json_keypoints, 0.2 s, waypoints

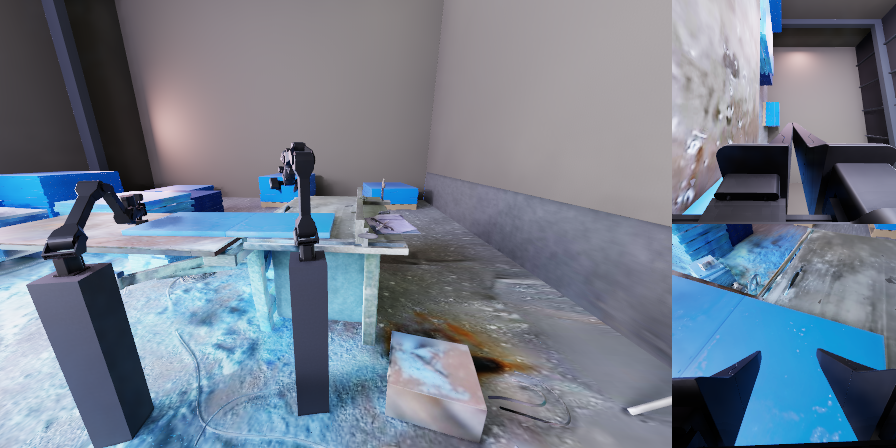R 439 -313 199, 70 15 -70, 20 -98 0, 65. L 645 534 93, 97 24 2, -2 -2 100, 0. Camera -842 -387 378, 95 -14 -28, -15 -99 0
{"right": {"points": [355.1, -330.5, 283.2, 430.2, -271.1, 199.4, 447.7, -354.3, 199.1]}, "left": {"points": [528.6, 505.6, 90.3, 644.8, 534.3, 103.2, 645.2, 534.6, 83.2]}}

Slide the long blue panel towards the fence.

{"right": {"points": [355.1, -330.4, 283.0, 430.3, -271.1, 199.2, 447.6, -354.0, 199.0]}, "left": {"points": [528.9, 492.4, 91.3, 646.1, 517.1, 103.7, 646.5, 517.2, 83.7]}}
